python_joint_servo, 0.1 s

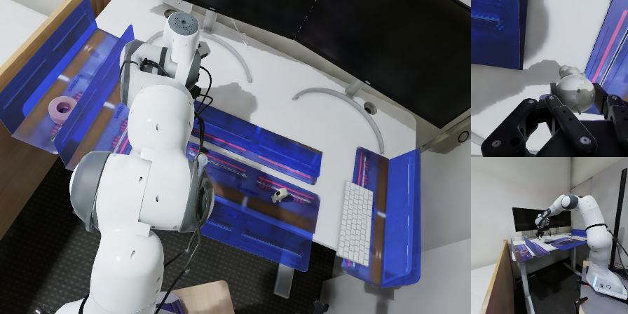R joints -13 22 -1 -99 0 138 3, 707 -169 93, 26 -8 -96, 26 97 -1, 47. Camera -10 -4 994, 42 -31 -85, -14 -95 28
arm.servo_j([-0.222, 0.385, -0.013, -1.723, -0.005, 2.404, 0.058])
arm.gripper.move(0.047)

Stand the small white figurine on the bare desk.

arm.servo_j([-0.261, 0.528, -0.007, -1.571, 0.021, 2.373, 0.012])
arm.gripper.move(0.007)
